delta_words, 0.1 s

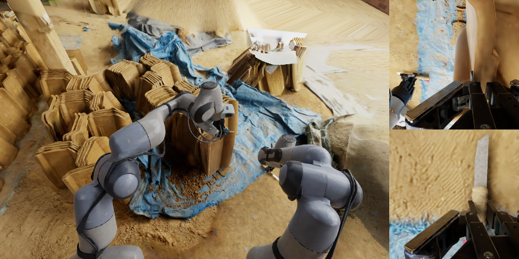R 480 1097 591, 1 100 -1, -80 0 -60, 19. L 131 787 633, 21 98 0, -69 15 71, 9. Camera 1113, -1 75 66, 100 1 0

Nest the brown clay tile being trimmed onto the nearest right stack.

R open 20 L down 2 near 2 tipaway 1 tipright 1 close 9
